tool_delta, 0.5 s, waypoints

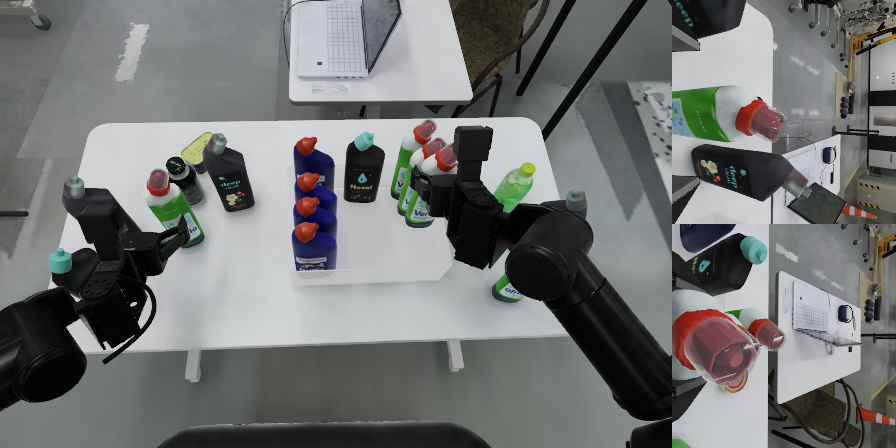R 198 606 434, -4 53 85, 100 0 5, 65. L -310 648 354, -5 43 90, 100 -1 5, 97. Camera 851, 2 88 47, 100 -2 0

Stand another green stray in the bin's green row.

R466498538500498500459 L500500500500500500499
